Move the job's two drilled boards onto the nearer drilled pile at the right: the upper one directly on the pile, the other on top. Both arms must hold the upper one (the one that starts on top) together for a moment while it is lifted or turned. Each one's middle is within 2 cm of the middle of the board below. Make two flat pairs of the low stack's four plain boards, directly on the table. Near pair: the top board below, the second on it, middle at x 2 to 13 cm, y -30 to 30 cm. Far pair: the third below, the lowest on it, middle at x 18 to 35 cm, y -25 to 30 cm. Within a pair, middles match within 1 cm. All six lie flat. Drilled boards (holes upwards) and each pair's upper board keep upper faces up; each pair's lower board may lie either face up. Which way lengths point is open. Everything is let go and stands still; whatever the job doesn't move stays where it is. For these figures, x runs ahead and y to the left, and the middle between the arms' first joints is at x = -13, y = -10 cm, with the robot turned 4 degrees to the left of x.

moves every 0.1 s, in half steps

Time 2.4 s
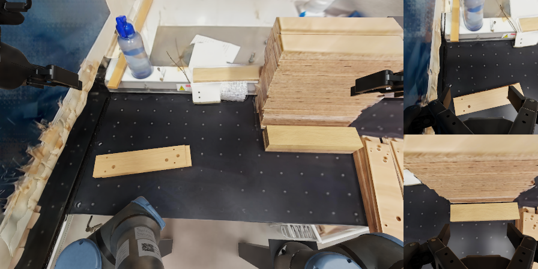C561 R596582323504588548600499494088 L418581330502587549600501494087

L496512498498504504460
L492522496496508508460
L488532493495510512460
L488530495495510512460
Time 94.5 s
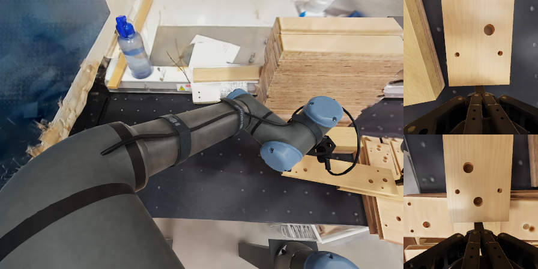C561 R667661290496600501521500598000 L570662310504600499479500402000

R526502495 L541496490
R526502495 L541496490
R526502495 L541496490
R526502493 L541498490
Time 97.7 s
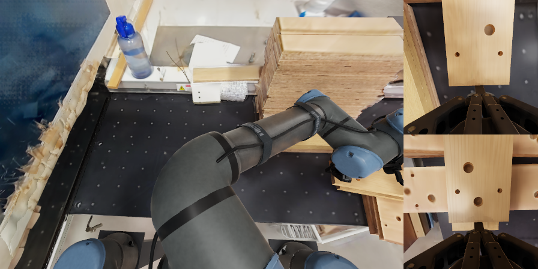C561 R710661282496600501520500598000 L614663302504600499480500402000

R510502499 L523496491
R508504498 L521496491
R504504498 L516496493
R504504498 L516498493
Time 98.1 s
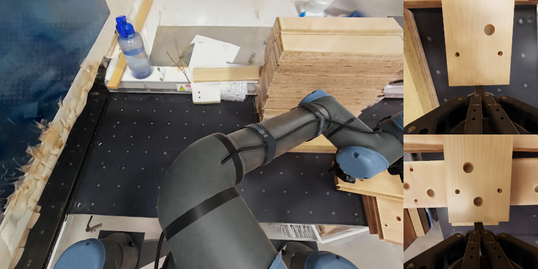C561 R712661282496600501520500598000 L616662301504600499480500402000

R502504498 L516498495
R504504498 L518498493
R502506498 L516498493
R504506500 L516498493
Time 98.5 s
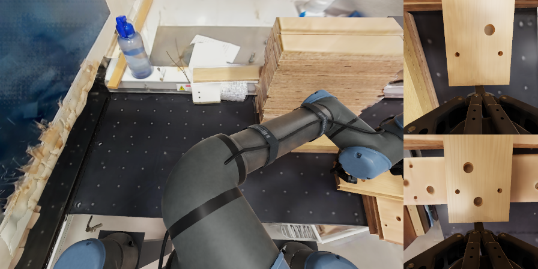C561 R714661281496600501520500598000 L617663301504600499480500402000

R502506500 L514498493
R502504500 L514496493
R500504498 L512498493
R500504498 L512498495
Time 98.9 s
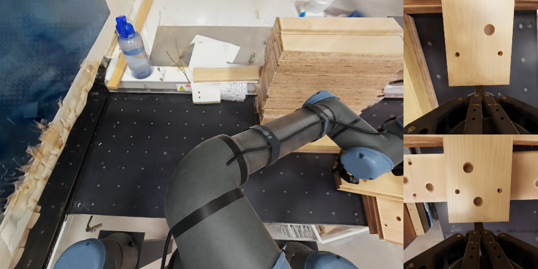C561 R715662281496600501520500598000 L619663301504600499480500402000

R500504500 L512498495
R500504500 L512496495
R500504500 L512498495
R500504498 L512498493
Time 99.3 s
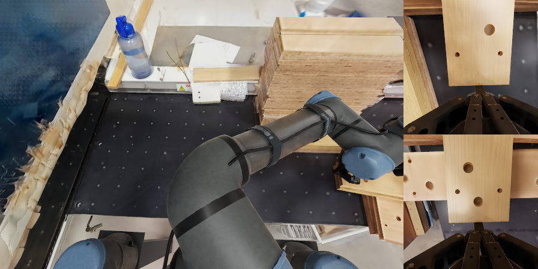C561 R716662281496600501520500598000 L619663301504600499480500402000

R500504500 L514498493
R500504500 L512498493
R500504500 L512498495
R500506500 L512496495
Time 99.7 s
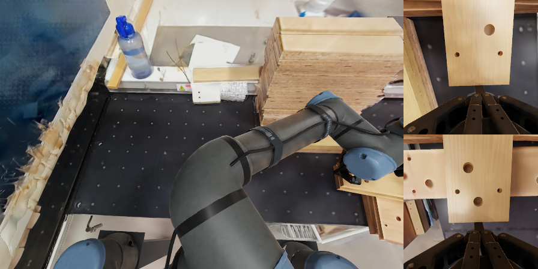C561 R717662281496600501520500598000 L620663300504600499480500402000

R498504500 L512496495
R496504500 L508496494
R494502500 L508496494
R494502500 L508496494
R494502502 L508496494
R494502502 L508496494
R494502502 L508496494
R494502502 L508496494
R494502502 L508496494
R494502502 L508496494
R494502502 L508496494
R494502502 L508496494
R494502502 L508496494
R494506500 L508496494
R494508500 L508496492
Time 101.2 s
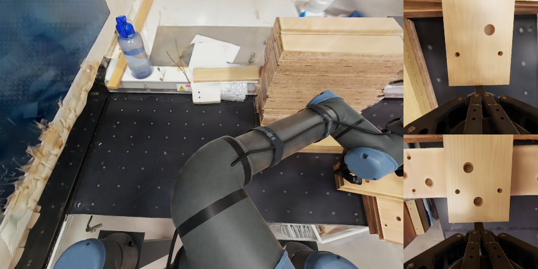C561 R717662281496600501520500598000 L621663300503600499480500402000

R494508498 L508496492
R494510498500500504500 L508496492
R494510498 L508496492
R494508500 L508496494
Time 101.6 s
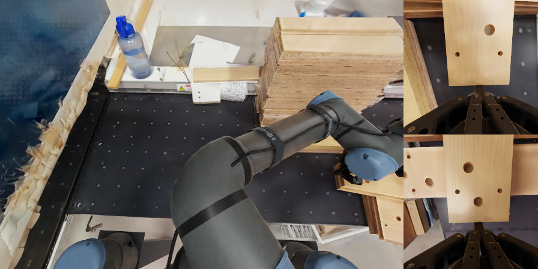C561 R717663280496600501521500598000 L621663300503600499480500402000

R494506500 L506498494
R494508502 L506500494
R494510502 L506502494500502500500
R494510502 L508502494
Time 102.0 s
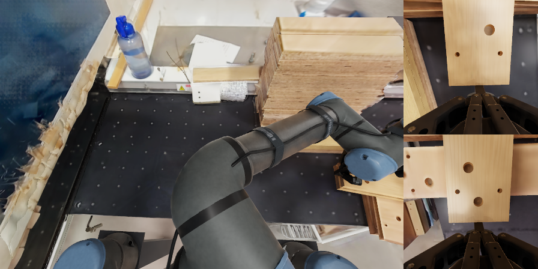C561 R717664280495600501520500598000 L621664300503600499480499402000

R494510502 L508502494
R494510502 L508502494
R494510502 L508500494
R494508502 L508500496
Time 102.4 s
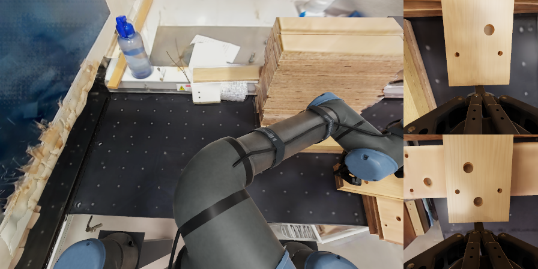C561 R717665280495600501520500598000 L621665300502600499480499402000

R494506500 L506498496
R494504500 L506498496
R494504500 L506498496
R494504502 L506496496
R494504502 L506496496
R494504502 L506496496
R494504502 L506496496
R494504502 L506496496
R494504502 L506496496
R494504502 L506496496
R494504502 L506496496
R494504502 L506496496
R502504500 L500496498
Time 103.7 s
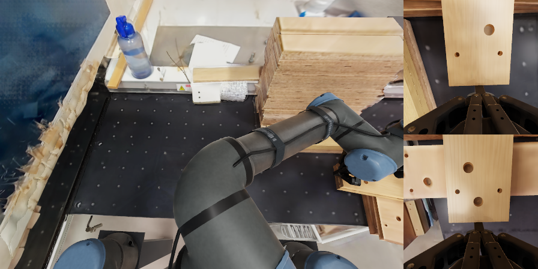C561 R717665280495600501520500598000 L621665300503600499479499402000

R510504499 L492496500
R508492498 L492482500
R506478498 L494470502
R500468500 L498464500
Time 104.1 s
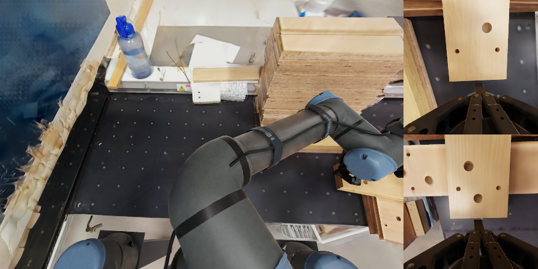C561 R718663280494600501520500598000 L620662300503600499479499402000

R494470508 L494468506
R485476515502498502500 L485474511502498498500
R483482519 L483480515
R483488521 L481488515
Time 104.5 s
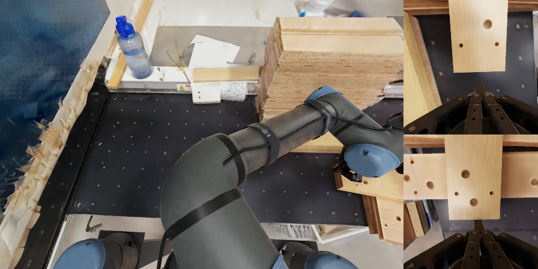C561 R716659282493600501520500598000 L617658301504600499480500402000

R481492523502498498500 L479494517502498500500
R477498525 L477496517
R477498523 L477496519
R479498525 L477496519502498500500
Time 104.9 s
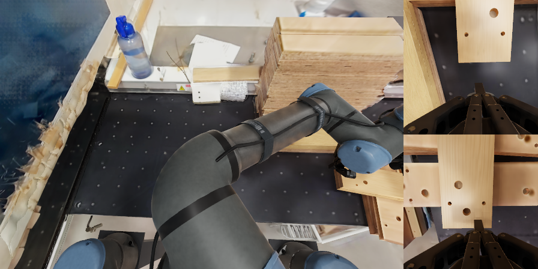C561 R712659287494600502519499598000 L614658305504600500481501402000

R479498525502498500500 L477498519
R479498525 L477498517502496500500
R479498523 L477498517
R479498525500498500500 L477496517
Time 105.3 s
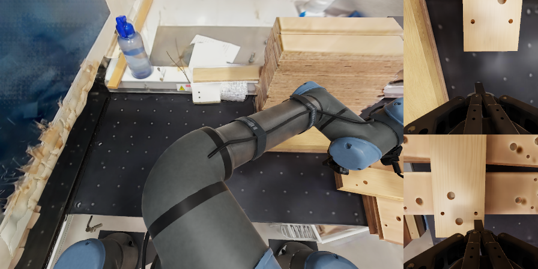C561 R708659291494600503518498598000 L609658308503600501483501402000

R479498525 L477496519502498498500
R477498525502496500500 L477496519
R477498523 L477498519
R479498525 L477496519502498500500
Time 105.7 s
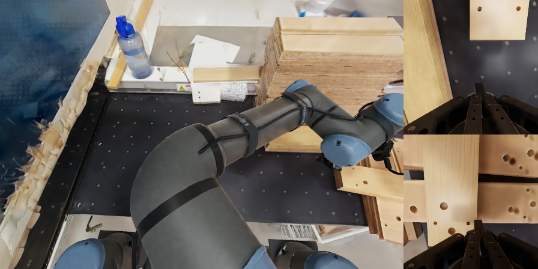C561 R704659295493600503516498599000 L605658311504600502483502401000

R479498525502498498500 L477498517
R479498525 L477496517
R477498523 L477498517502498500500
R479498525 L477498519
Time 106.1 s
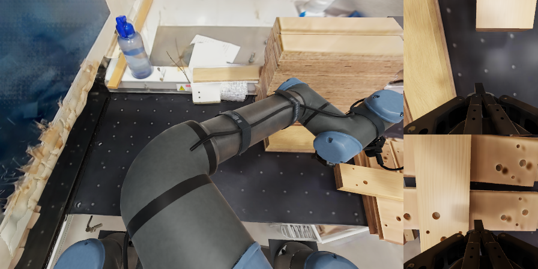C561 R700659300494600504515497599000 L601658314504600503485503401000

R479498525502498500500 L477498519502496498500
R479498525 L477498519
R477500525 L477498517
R477500525502498500500 L477498517
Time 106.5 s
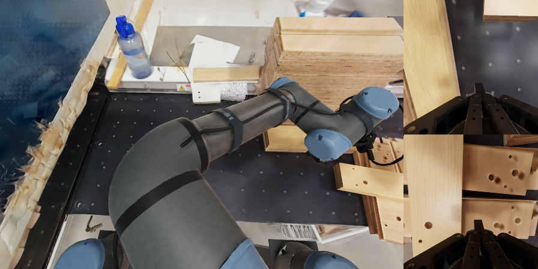C561 R696659304494600505514496599000 L597658317504600503486504401000

R479500525 L477498517502498500500
R479498523 L477498517
R479500523502498500500 L477500517
R477500525 L477500519502498500500
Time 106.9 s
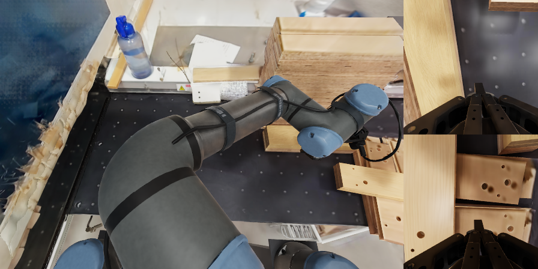C561 R692659308494600505513495599000 L593658320504600504487505401000

R477500525 L477500519
R477500525500498498500 L477498519502496500500
R479500523 L477498519
R479500525502498498500 L477498517
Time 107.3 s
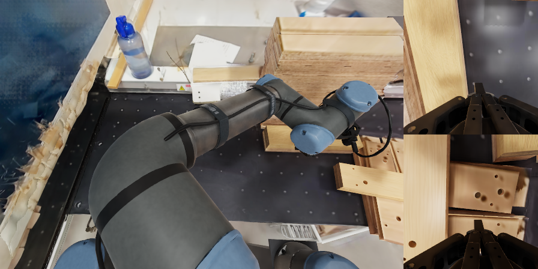C561 R688659313495600506511495599000 L589659323504600505489505401000

R479500525 L477500517502498498500
R479500525502498500500 L477500517
R479500525 L477500519
R479500523502498500500 L477498519
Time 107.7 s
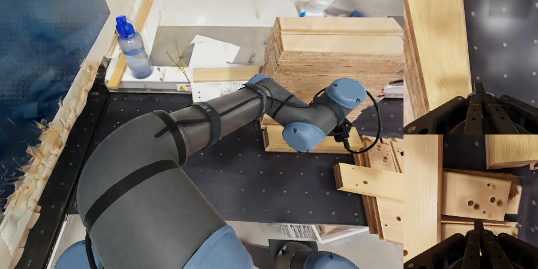C561 R684659317495600507510494599000 L584659327505600506490506401000

R477500525 L477500517502498500500
R477500523502498500500 L477500517
R477500525 L477500517
R479500523502496500500 L477498519502498498500
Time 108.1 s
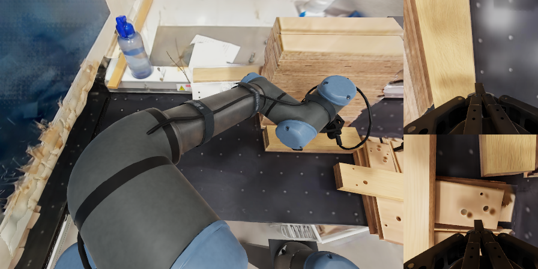C561 R680660321494600507509493599000 L580659330504600506491507401000

R479500525 L477498519
R479500525 L477500517502496500500
R477500525502498498500 L477500517
R477500525 L477500517
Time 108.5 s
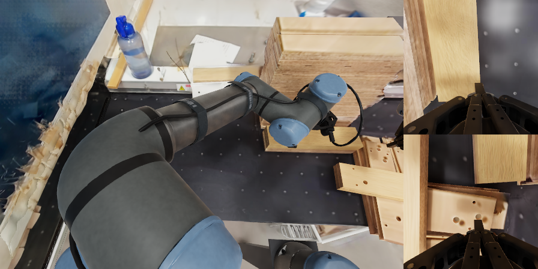C561 R676660326495600508508492599000 L576660333504600507492508401000

R479500523 L475500519502498498500
R479500525 L477500517
R481500523502498500500 L477500517
R481502523 L481498515
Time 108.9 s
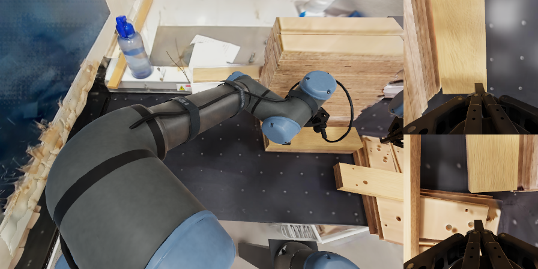C561 R672660330495599509507491599000 L572660336505600508493508401000

R485502515 L485498511502498500500
R487502513 L487498509
R487502513 L485498511
R487502515500498500500 L485500511
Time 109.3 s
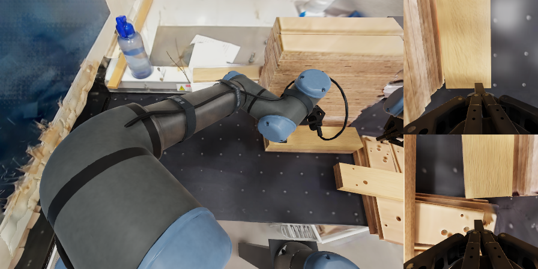C561 R669660332495599509506491599000 L569660338505599509494509401000

R487502515 L485500511
R489502513 L487500509500498498500
R493502510 L492498506
R494502508 L494498504
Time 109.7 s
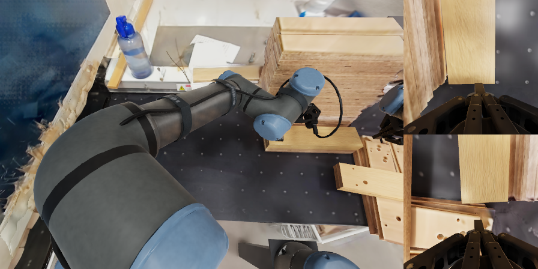C561 R667660334495599509505491599000 L567660339505599509495509401000

R494500508 L494498506
R491500510502498500500 L492498508
R494500508 L492498506
R494502508 L494498504502498500500
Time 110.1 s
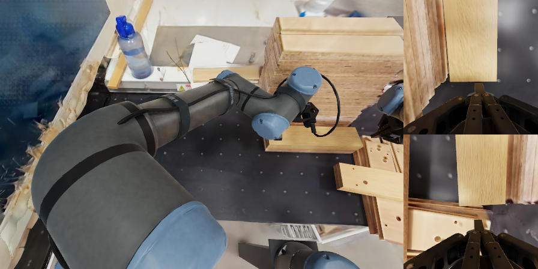C561 R666660336495599510505490599000 L566661340505599509495509401000

R494500508 L494498504
R496500508 L494498506
R496500506 L494498504
R496502506 L496498504
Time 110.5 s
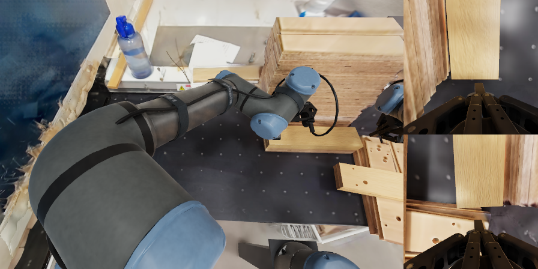C561 R665660337495599510505490599000 L565661341505599510496510401000

R496502504 L496498504
R496502504 L496498504
R496502504 L496498504
R498502504
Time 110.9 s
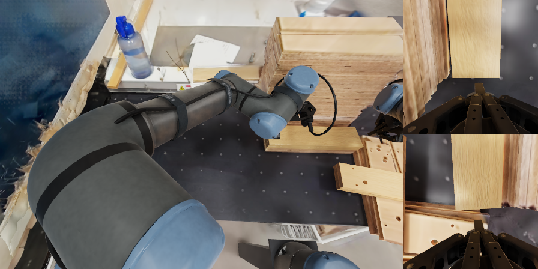C561 R665660338495599510505490599000 L564661342505599510496510401000

R498502504 L498498502
R498502504 L496498502
R498500504 L496500504
R498500504 L496500504
